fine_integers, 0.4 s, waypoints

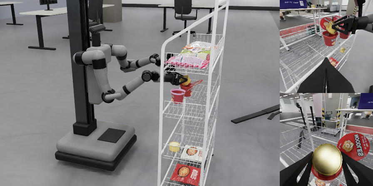R 659 -5 -147, 85 52 -11, 52 -85 -2, 62. L 548 179 -164, 67 -71 -21, -73 -68 -1, 0. Base. Camera 1009 -1840 427, -32 88 -34, 94 34 0
65862,-460,-14672,-20212,-5522,-18023,6171,54817,17856,-16432,19428,-8544,15704,0,0,0,0

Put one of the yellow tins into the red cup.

66956,120,-16668,-23032,-6356,-15172,1989,54825,17883,-16408,19431,-8550,15730,0,-1,0,6
